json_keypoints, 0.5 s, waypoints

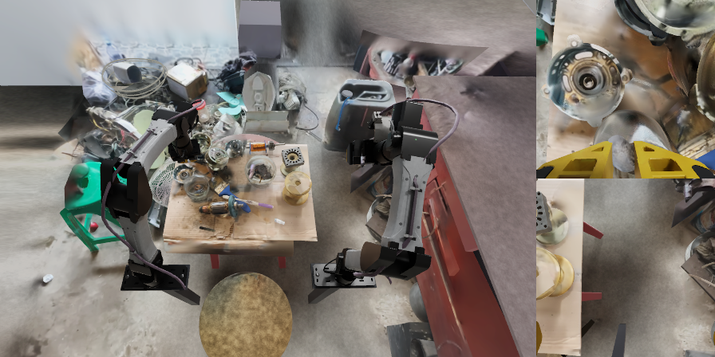R 273 -350 322, 48 1 -88, 1 -100 -1, 94. L 386 224 132, 13 5 -99, 21 -98 -2, 10. Camera -184 -35 988, 50 -3 -87, -1 -100 2
{"right": {"points": [214.5, -351.5, 427.3, 271.8, -292.8, 322.8, 273.2, -406.7, 321.7]}, "left": {"points": [370.0, 217.7, 251.0, 388.9, 209.2, 131.8, 382.7, 238.1, 132.5]}}

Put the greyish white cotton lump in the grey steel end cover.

{"right": {"points": [214.4, -351.5, 427.3, 271.9, -292.8, 322.9, 273.2, -406.7, 321.8]}, "left": {"points": [376.3, 258.7, 251.6, 398.1, 247.3, 133.4, 393.6, 273.4, 133.0]}}
